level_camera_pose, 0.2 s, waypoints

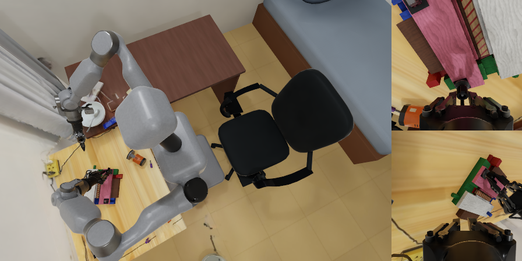R -634 1056 230, -5 72 -70, 57 -55 -61, 14. L -517 1143 115, 19 87 46, -93 0 38, 21. Camera 1188, 0 95 31, 100 0 0
R341764307495572430557445439014 L371786279519587546407500538021

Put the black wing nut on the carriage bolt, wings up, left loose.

R341764307495572431557445439013 L370786279525587543413501549000
